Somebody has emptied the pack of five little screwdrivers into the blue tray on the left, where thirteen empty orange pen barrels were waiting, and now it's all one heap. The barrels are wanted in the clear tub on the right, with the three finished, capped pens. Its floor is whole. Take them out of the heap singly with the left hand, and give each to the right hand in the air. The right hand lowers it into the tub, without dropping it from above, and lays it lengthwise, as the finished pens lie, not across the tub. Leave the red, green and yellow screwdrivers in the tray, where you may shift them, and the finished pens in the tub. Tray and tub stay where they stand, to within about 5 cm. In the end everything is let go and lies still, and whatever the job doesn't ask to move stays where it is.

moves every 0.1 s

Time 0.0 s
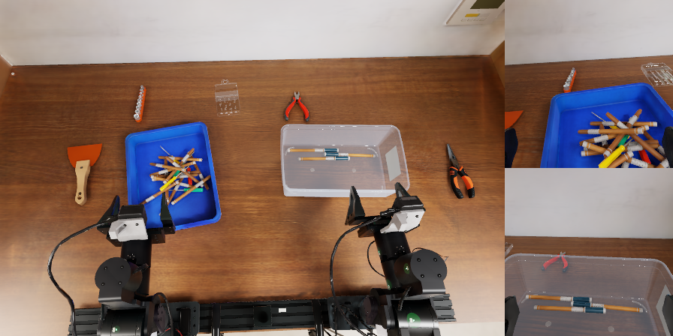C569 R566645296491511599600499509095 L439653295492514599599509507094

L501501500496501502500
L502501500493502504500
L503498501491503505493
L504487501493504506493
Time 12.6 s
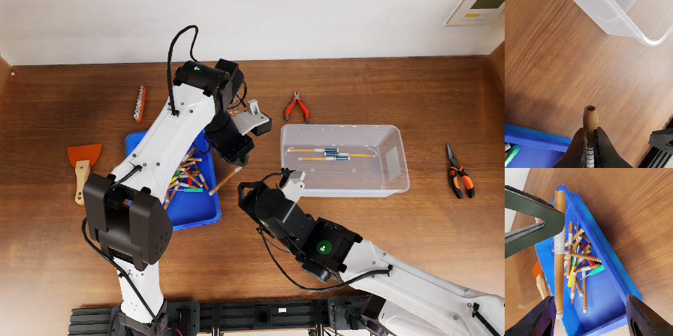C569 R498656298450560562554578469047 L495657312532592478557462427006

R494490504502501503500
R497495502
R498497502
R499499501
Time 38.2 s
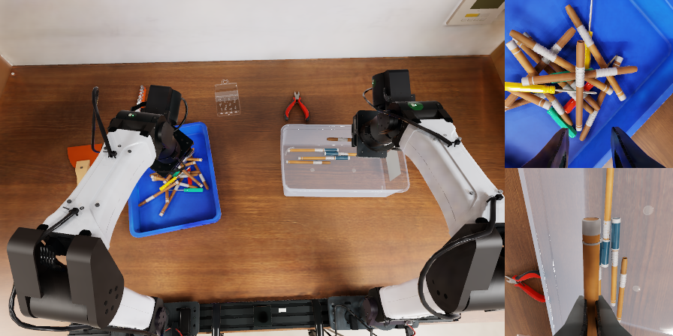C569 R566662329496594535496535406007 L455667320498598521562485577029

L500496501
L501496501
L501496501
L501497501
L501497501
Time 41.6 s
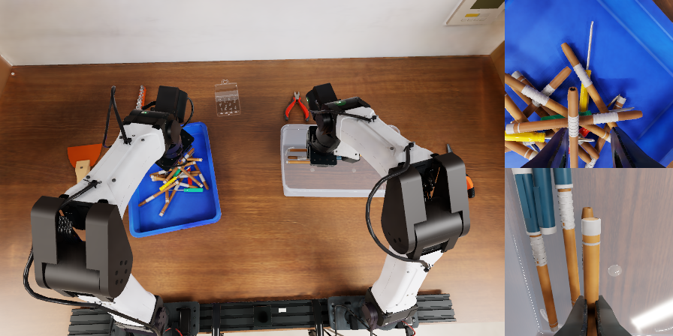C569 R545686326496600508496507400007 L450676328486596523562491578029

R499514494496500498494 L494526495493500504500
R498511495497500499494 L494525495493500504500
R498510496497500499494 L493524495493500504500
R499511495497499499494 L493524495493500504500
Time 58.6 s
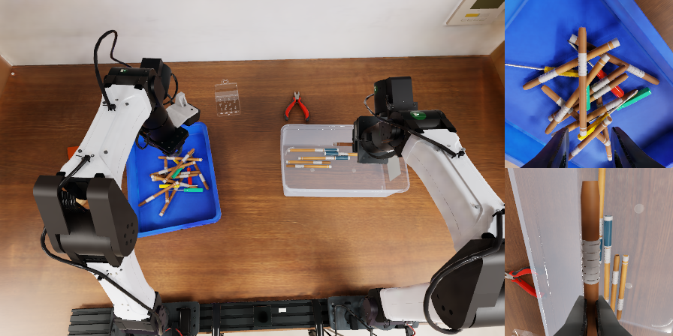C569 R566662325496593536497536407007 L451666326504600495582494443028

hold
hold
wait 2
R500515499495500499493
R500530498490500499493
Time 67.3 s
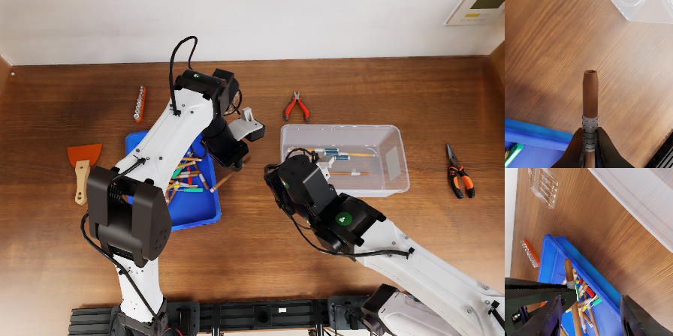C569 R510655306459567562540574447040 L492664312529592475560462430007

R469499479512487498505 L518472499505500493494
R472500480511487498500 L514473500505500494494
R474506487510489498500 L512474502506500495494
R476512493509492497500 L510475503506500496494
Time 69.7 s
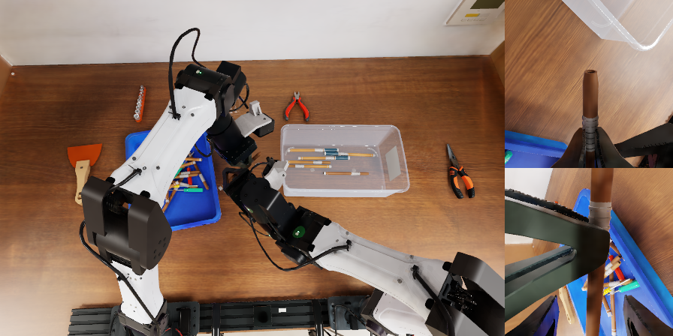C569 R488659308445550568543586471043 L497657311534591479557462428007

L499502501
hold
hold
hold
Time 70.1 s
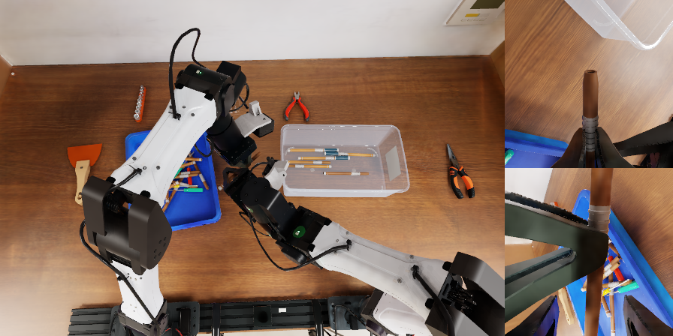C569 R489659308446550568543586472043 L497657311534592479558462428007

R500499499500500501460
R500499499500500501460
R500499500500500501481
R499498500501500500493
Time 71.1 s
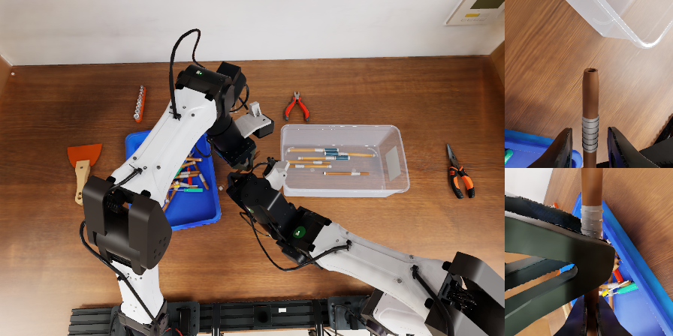C569 R489659308446550568543586472007 L497657311534592478557462428024

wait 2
L497492502502499499500
L494485504505498498500
R507499502498502501493 L481482508507500499500
R514499505496504500493 L469479511509502499500
R525500507492507500493 L460485512508506501500
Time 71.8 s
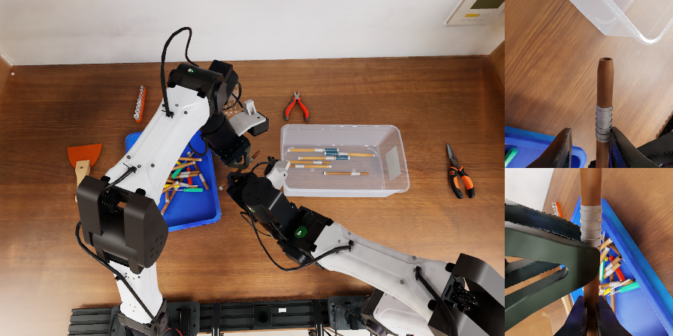C569 R489658307445550567543586471007 L494656311537590477555459427025

R538503512489511499493 L452492515508508504500
R546503518489516498493 L441500520509509508500
R541496517491515501493 L446503520508511507500
R536495514490513502493 L457506516506514506500
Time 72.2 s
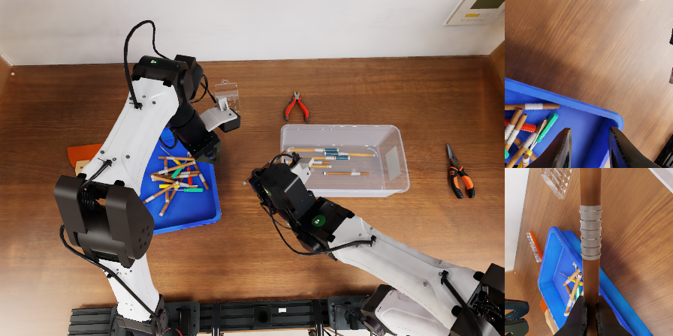C569 R506662311459562567542578453007 L476657316530593479553466422025

R535492515490513503493 L460511515504515505500
R532489516490512504493 L459513514503515506505
R530486516491511505493 L457512515503515506505
R530487516491511505493 L457511515503515506500
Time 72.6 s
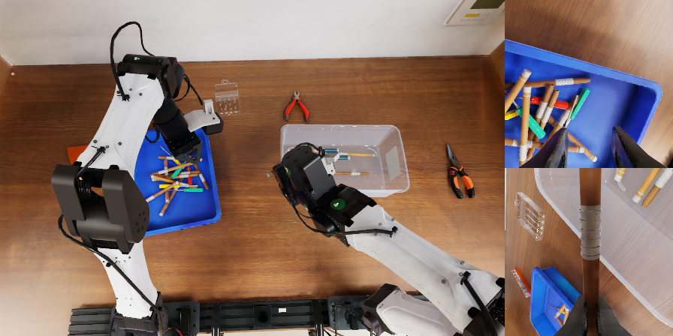C569 R520664314471572563536569437007 L463663319521595476544469416030

R531488516491511504493 L457511515503514505500
R532488516490511504493 L457512514502514505500
R530489516491510504493 L459511513502513505500
R530492517491510504493 L469507511502511505500
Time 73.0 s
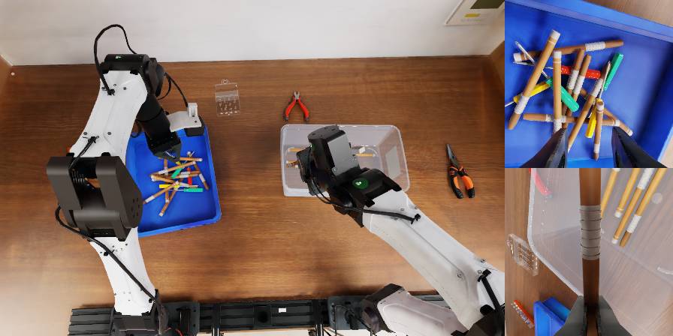C569 R534662318480579558526562426007 L450668323514595474535471411030

R531496516489511503493 L476504509502509504500
R530499515489510502493 L482501508502507503500
R531499516489510502493 L488499507502505502500
R533499517489511502493 L492498505501503501500
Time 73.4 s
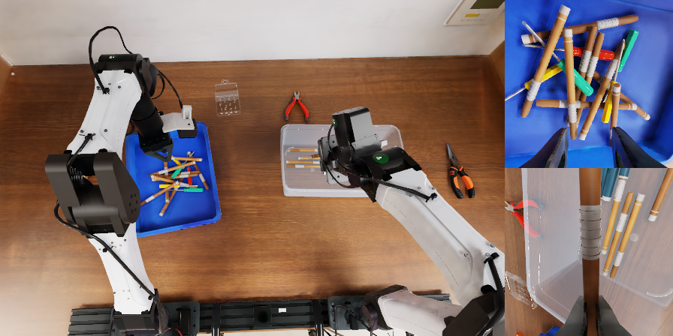C569 R547662321488586550515551415007 L446669324510596474529472409030

R532499517489511502493 L496497505
R528499516491509502493 L497497505
R524499514492507502493 L497498505
R520499512493506501493 L497497505
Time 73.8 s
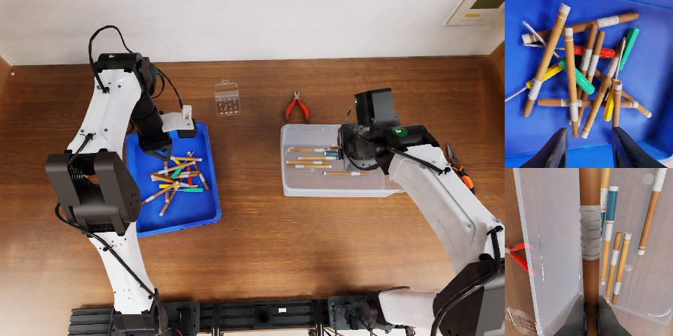C569 R557662324493590542505543410007 L445669324510596474528472408030

R515499510494504501493 L497498504
R512499509495503501493 L498499502
R509499508496502501493
R507500508497502501493
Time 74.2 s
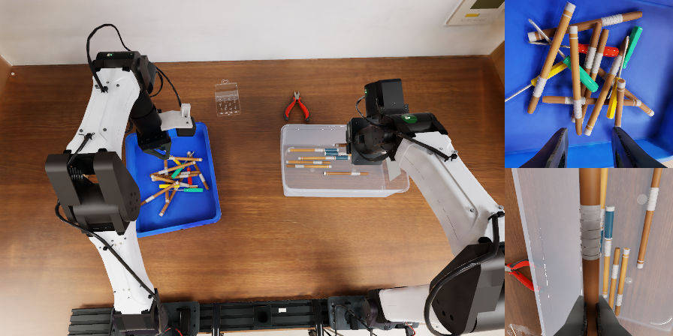C569 R563662325496593538500538407007 L445669325509596474529473408030

R506500507497502502493
R507500506497502501493
R507500506497502501493
R507500506497502501493
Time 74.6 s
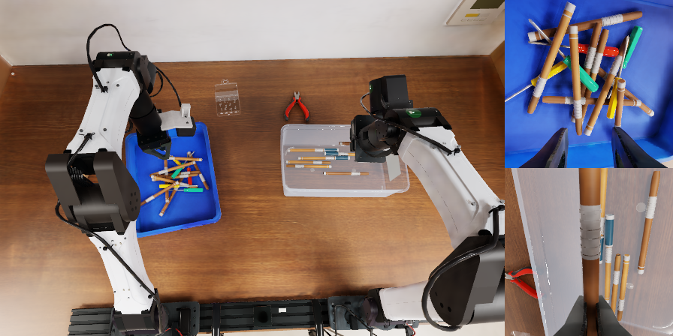C569 R565662326497593536497536407007 L445669325509596474529473408030

R505501505497501501493
R502501505
R500500504
R500500504
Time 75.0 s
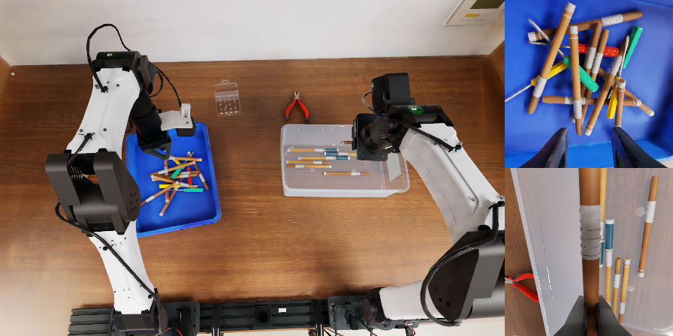C569 R566662327498594535497534406007 L445669325509596474529473408030

R499500503
R499500503
R499501503
hold
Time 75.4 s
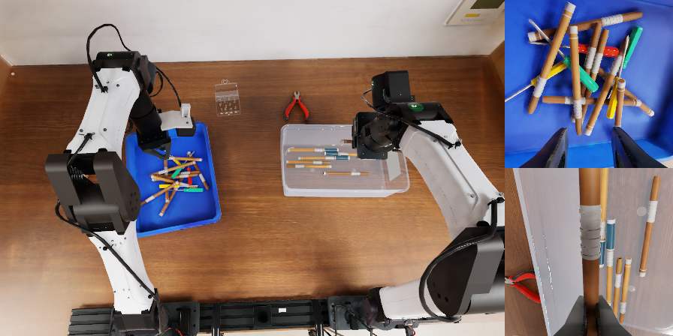C569 R566662327497594534497534406007 L445669325509596474529473408030

hold
hold
hold
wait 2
R500515499495500500493
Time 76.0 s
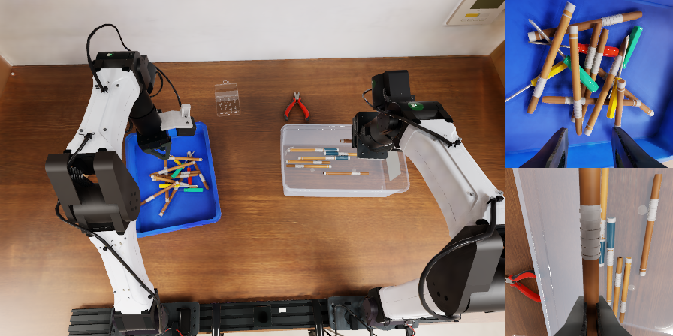C569 R566663328497594533497533406007 L445669325509596474529473408030

R500530498491500500493
R501532497490500500493
R501535495489500500493 L498513498496500501493
R500535494489500499493 L497526496492500502493
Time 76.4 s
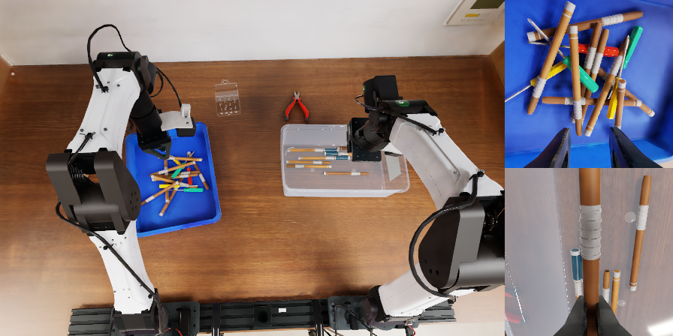C569 R566673327497598522497522402007 L445670325509596473529471409025

R500531494490500499493 L497529496491500502500
R500528493491500499493 L498530496492500501500
R500523494493500499493 L499525498494500501500
R500522494493500499493 L499523499495499500500
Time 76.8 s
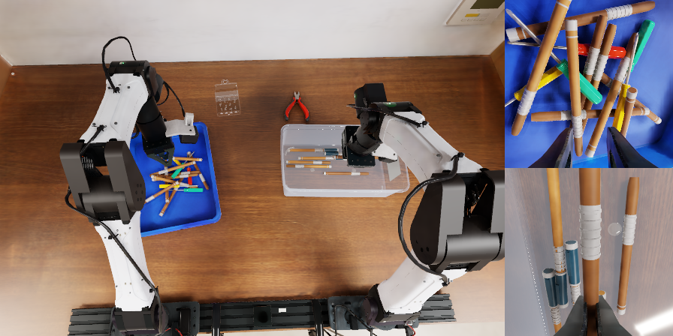C569 R566682325497599512497512401007 L444678324508593464529464411023

R500520494494500499493 L499522499496499500500
R500516496495500499493 L499519501497499500500
R500512496496500499493 L499514499
R500510497497500500493 L500513499498500500500
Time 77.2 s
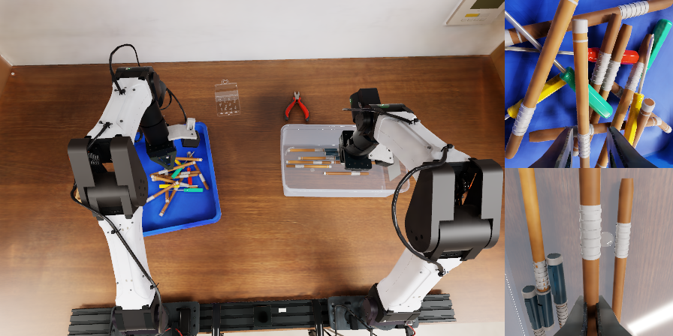C569 R566688323497600506497506400007 L444685323508591460529459413023

R500509497497500500493 L500511498497500500500
R500510497 L500513496496500500500
R500510497497500499493 L500512496497500500500
R500509496 L500509497498500501500
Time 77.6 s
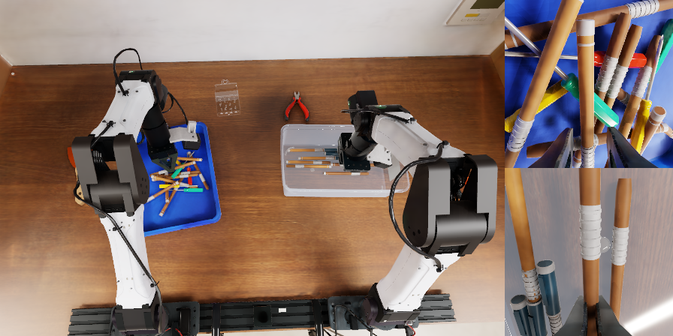C569 R566690322497600503497503400007 L444688323508590457529457414023

R500506497 L500506498
R500503498 L500506498
R500502498 L500505498
R500502498 L500504498
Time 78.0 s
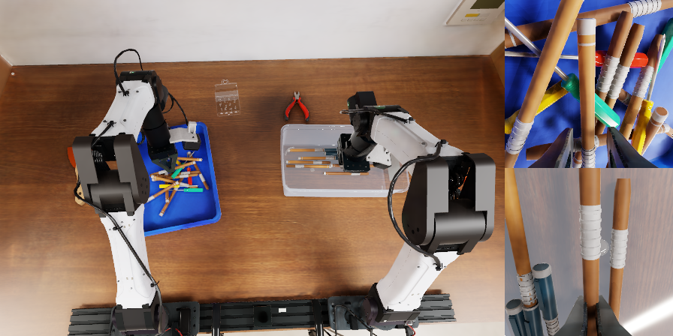C569 R566691322497600502497502400007 L444688323508590457529457415023

R500502498 L500504498
R500502498 L501504498
R500502497 L501503497
R500502497 L501503496
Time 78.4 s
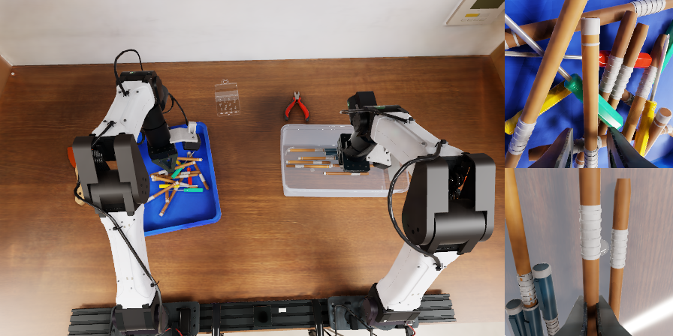C569 R566691322497600502497502400007 L444689323508590457529457414023

R501502497 L501502497
R501502497
R501502497
R501502497
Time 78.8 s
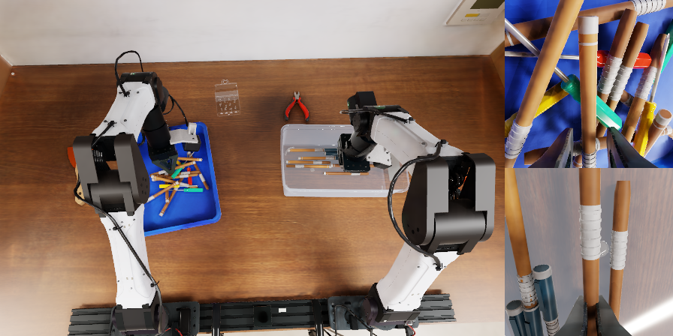C569 R567691322498600502497502400007 L444689322508590457529456415023

R500502497
R500502497499500500514 L500500500500500499477
R500502498499500500511 L500500500500500499477
R500501499499500500508 L500500500500500499494
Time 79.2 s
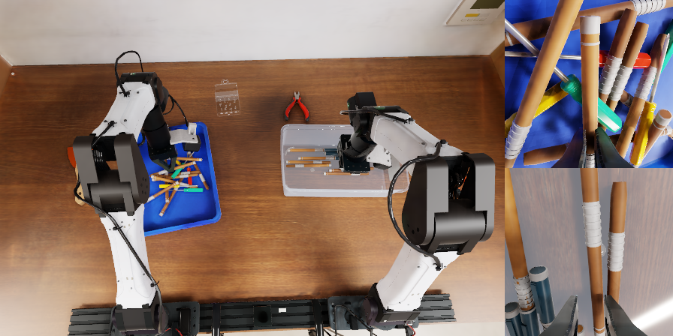C569 R567691322498600501497501400018 L444689322508590457529456415007

L501500500500500500494
L501500500500500500494
hold
R500491503503500501500 L500495501
R500483506506500501500 L500491501502500500494
R499462511512500501500 L502479503505499500494
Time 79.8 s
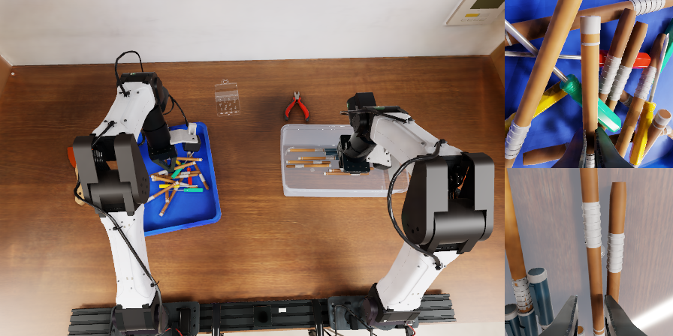C569 R567691322498600502497502400018 L444689322508590456529456415007

R498442514518500501500 L505468503508499500494
R497432515522499502500 L510461503509497499494
R496435511521499502500 L514456503510496499494
R496445505518499502500 L519458502509496498494
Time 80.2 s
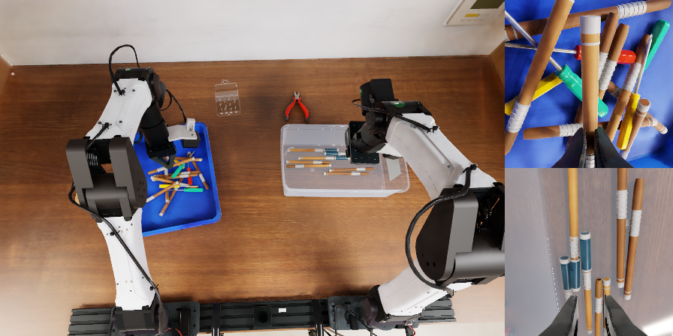C569 R567674326497598521497521402018 L445683323508592461531461414007

R486455498517495502500 L531462497507494497494
R475459493519492502500 L539465494506492496494
R475467493515492502500 L534469495505492496494
R470475489513490502507 L534470496505491496494
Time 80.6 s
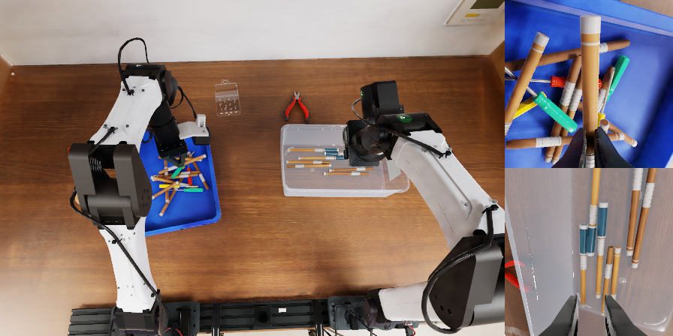C569 R561664325494593536503536407020 L454677321511593464535462414007

R467483487513488502507 L534471496505490496494
R462486483512487502500 L536471495505490496494
R461483482513486502500 L539469495505490495494
R461483482514486502500 L540469495506490495494
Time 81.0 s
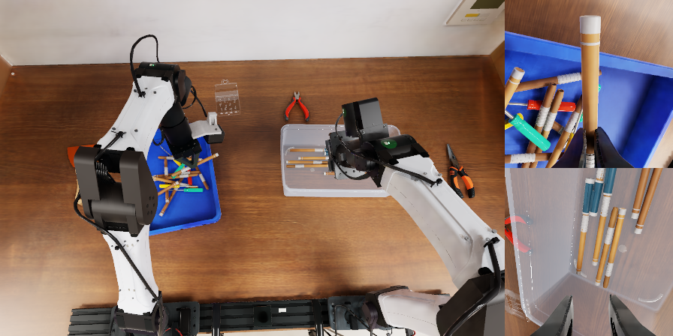C569 R548663320487588545515546413024 L464673318515592465541462417007

R462484482514486502500 L538470495505490495494
R463485482513487502508 L539470494505490494494
R463485482513487502508 L539470494505489494494
R464485482513487501500 L538470494505489494494
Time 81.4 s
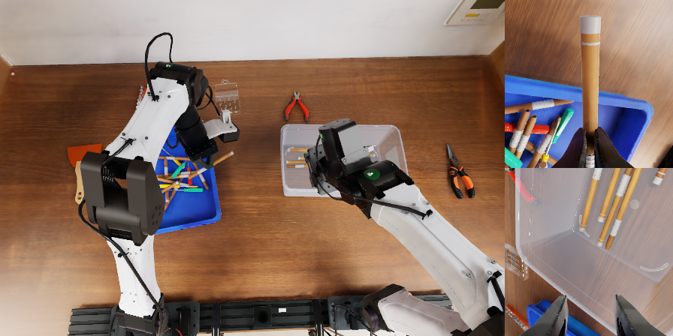C569 R535661314478582552527557422031 L474669316520592467547462420007

R463485482513487502505 L538469493505489494494
R463485482514487502505 L539469493504489494494
R465485482513488502500 L538469493504490494494
R465486482513488501500 L536470493504490494494
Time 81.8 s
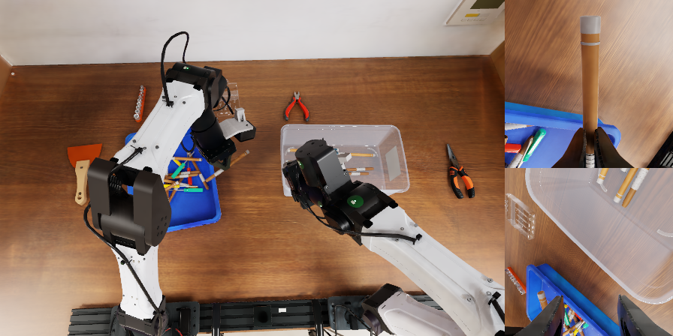C569 R523660310469576557536565433036 L484666314524592469552461424007

R464485482514487502500 L533470495505491494494
R465486482514487502500 L530469495505491494494
R466486482514487501508 L524472496504493495494
R465486482514487501508 L519474496504494495494
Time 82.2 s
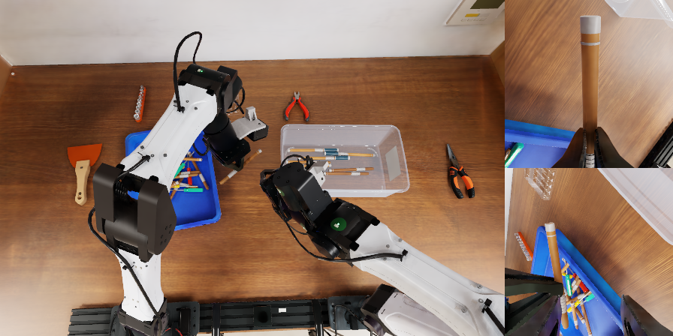C569 R508658304458567561544574450041 L492663312527592472557461428007

R467486484513488501500 L515475498505495495494
R468491490512490501500 L512476500505497495494
R471496497511492502500 L509477499505498496494
R478502499509494500500 L508478500505499496494
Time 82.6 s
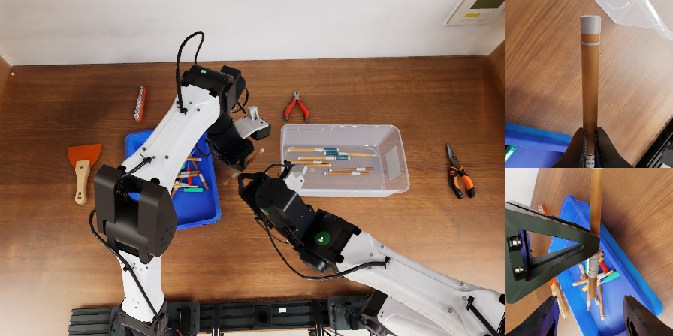C569 R497655302449557564545582464043 L494662311528592473560461430007

R485505503506496500500 L507478500505500496494
R487503507505498501500 L507478500505500496494
R489503508504499501500 L507478501506500495494
R491502507504499501500 L507480502506500496494
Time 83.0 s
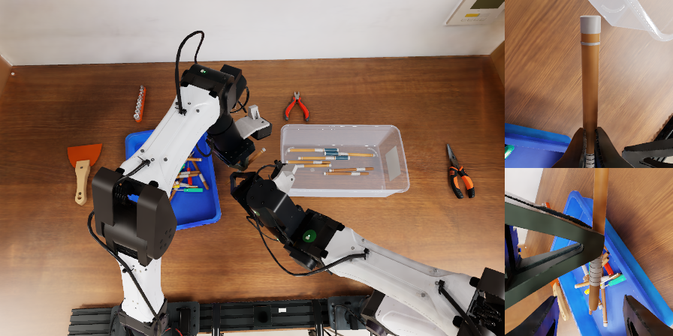C569 R492658304447554566544583467043 L495660311530592474559461429007

R492499506504499502500 L505484501504500497494
R494498505504499501500 L503492501
R495499504503499501500
R495499505503499501500 L499502500
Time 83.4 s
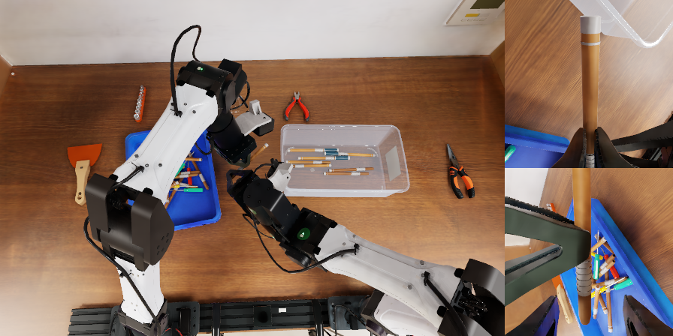C569 R490658306447551567543585469043 L496656312532592477558462428007

R494499506503499501500 L499502500
R495499505
R497497503 L499502500
R497493502503499501500
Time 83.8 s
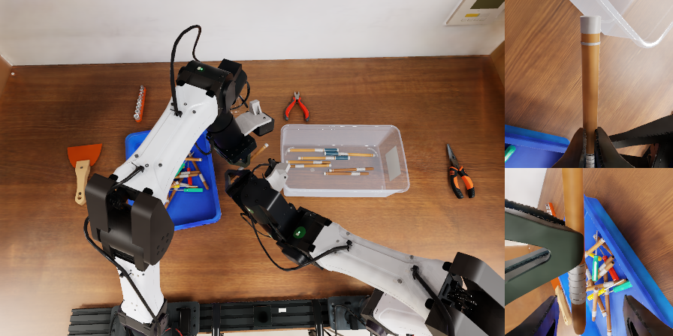C569 R489660307447552567543585469043 L496656312532592477558462428007

R497492501503499501500
R498493501
R498493502
R498494502
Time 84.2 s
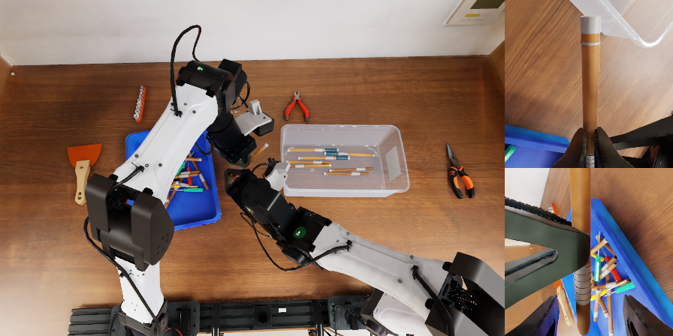C569 R489660307446550568543585470043 L496656312532592477558462428007

R499495501
R499495501
R499496500
R499496500
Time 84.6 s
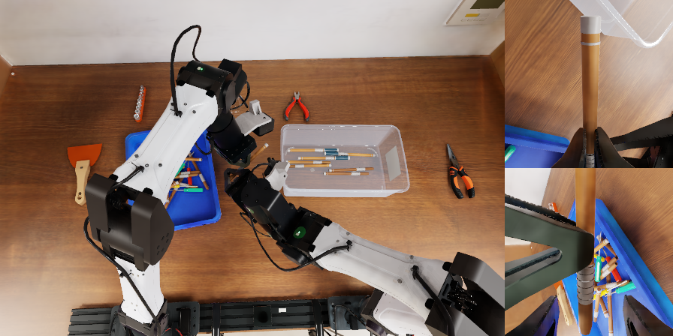C569 R489659307446550568543585471043 L496656312532592477558462428007

R499496501
R500496501
R499496501
R499496500
R499496500
R499496501
R500496501
R499496501
R499496500500500501460
R499497500500500501460
R499497501500500501481
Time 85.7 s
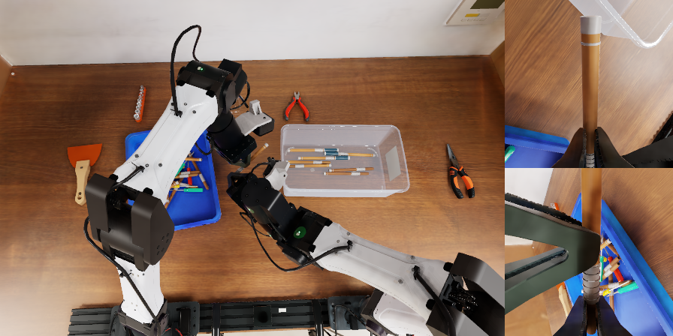C569 R489659308446550568543586471008 L496656311532592477558462428007

R500499500500500501493
R500499500500500501493
R500499500500500501493
R499499499 L500501500500500500519
L500501500500500500519
L500501499500500500512
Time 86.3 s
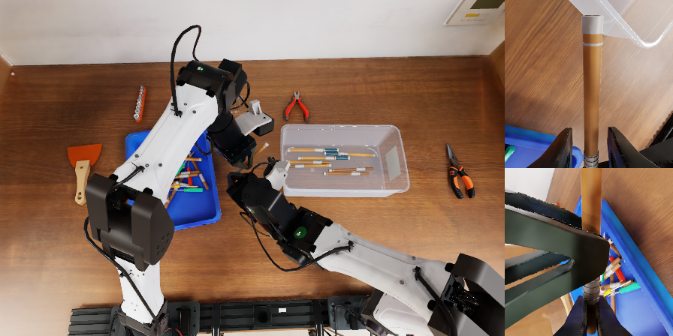C569 R489658308446549568542586472008 L496656311532592477558462428024

hold
R500502500
R500502500
R500502500 L496494502502499499500
R500502500 L493485504505499499500
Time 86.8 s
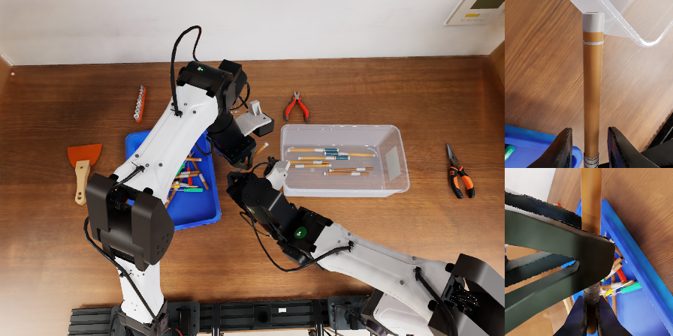C569 R489658308445549568542586472008 L496657311532592477558462428024

R507503502497502499493 L486482508509502499500
R514503505496504499493 L477479512513505500500
R526503510492507499493 L471484515515511503500
R535500515490510499493 L470491515516515505500
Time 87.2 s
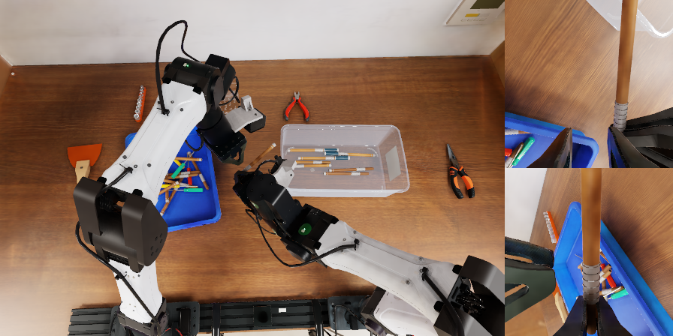C569 R495660309451555568543583464008 L490655315530594482555468423024

R533498515491510500493 L474497513514516506500
R531495516491510502493 L474500512513517506500
R533496516490510502493 L472502511512517507500
R534497515490510502493 L472502511512517507500
